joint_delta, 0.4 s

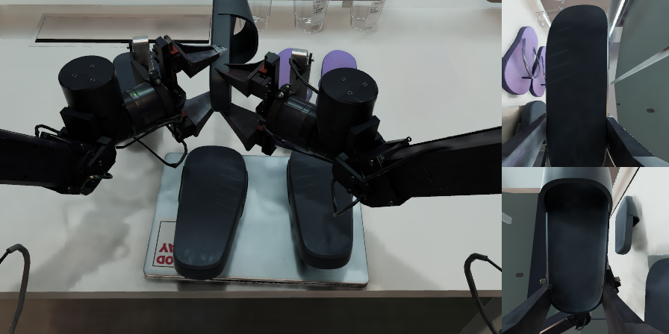R joints 35 101 51 50 -20 88, 376 46 213, 56 83 -1, -2 0 -100, 63. L joints -22 98 45 54 33 -88, 407 49 212, 59 -80 0, -1 -1 100, 74. Camera -119 12 674, 62 -1 -79, 0 -100 1

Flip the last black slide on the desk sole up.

R500500500500500500460 L500501501500500501455
